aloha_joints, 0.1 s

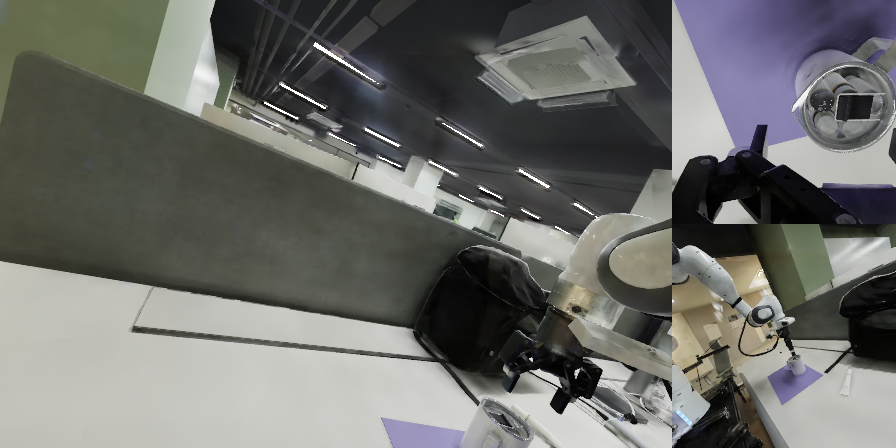R joints -17 24 9 -130 -6 154 23, 532 -79 149, 1 0 -100, 47 88 0, 88. Camera 304 511 371, 89 -43 -12, -36 -86 36
[-0.304, 0.417, 0.150, -2.267, -0.112, 2.688, 0.407, 0.99]

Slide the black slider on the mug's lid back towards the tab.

[-0.308, 0.361, 0.158, -2.283, -0.102, 2.635, 0.404, 1.00]
